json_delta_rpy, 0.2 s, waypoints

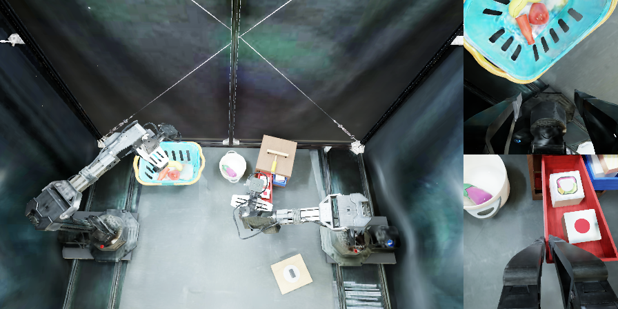R 151 -95 109, 67 -17 -73, -24 -97 1, 3. L 210 284 254, -2 2 -100, -66 -75 0, 62. Camera -222 7 1252, 43 -1 -90, 1 -100 2

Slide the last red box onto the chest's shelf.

{"right": {"position": {"x": 16.7, "y": -2.8, "z": 0.9}, "rotation": {"roll": 0.1, "pitch": -0.2, "yaw": 0.1}, "grip": 0.00}, "left": {"position": {"x": -0.1, "y": 0.1, "z": -0.1}, "rotation": {"roll": 0.0, "pitch": 0.1, "yaw": 0.1}}}
